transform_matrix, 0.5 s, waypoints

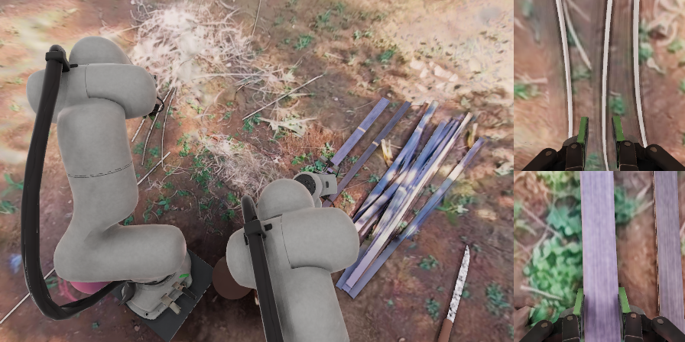R 545 20 30, 44 -4 -90, -10 -100 0, 38. L 400 756 73, 2 6 -100, 41 -91 -5, 30. Camera 95 -16 1087, 33 23 -92, 57 -82 0
right matrix: 0.895 -0.100 0.436 0.545 -0.091 -0.995 -0.042 0.020 0.438 -0.002 -0.899 0.030; gripper: 0.038
left matrix: 0.912 0.409 0.017 0.400 0.407 -0.911 0.061 0.756 0.040 -0.049 -0.998 0.073; gripper: 0.030

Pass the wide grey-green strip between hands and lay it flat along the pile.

right matrix: 0.894 -0.094 0.438 0.546 -0.084 -0.996 -0.042 0.018 0.440 0.001 -0.898 0.031; gripper: 0.000
left matrix: 0.913 0.408 0.016 0.401 0.407 -0.912 0.056 0.756 0.038 -0.045 -0.998 0.072
